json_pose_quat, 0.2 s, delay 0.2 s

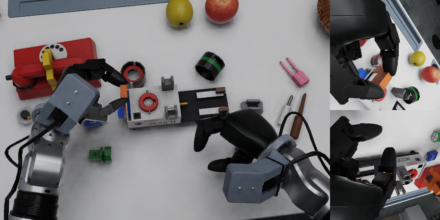R 214 -56 78, -17 57 -80, 83 52 19, 27, tips 4 66 127, 3 100 122, -41 42 60. L 325 80 130, 0 -91 -42, -100 -1 1, 23, tips 6 -68 118, 2 -105 125, -40 -49 61. Camera 54 30 776, 34 -3 -94, -8 -100 0
{"right": {"position": [0.214, -0.056, 0.078], "rotation": [0.218, -0.435, -0.844, -0.226], "gripper": 0.027, "thumb": [0.004, 0.066, 0.127], "index": [0.003, 0.100, 0.122], "middle": [-0.041, 0.042, 0.060]}, "left": {"position": [0.325, 0.080, 0.130], "rotation": [0.385, 0.599, -0.590, 0.379], "gripper": 0.023, "thumb": [0.006, -0.068, 0.118], "index": [0.002, -0.105, 0.125], "middle": [-0.040, -0.049, 0.061]}}

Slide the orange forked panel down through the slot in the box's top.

{"right": {"rotation": [0.219, -0.435, -0.844, -0.226], "gripper": 0.032, "thumb": [0.004, 0.067, 0.127]}, "left": {"position": [0.326, 0.078, 0.122], "rotation": [0.401, 0.597, -0.566, 0.402], "gripper": 0.008}}
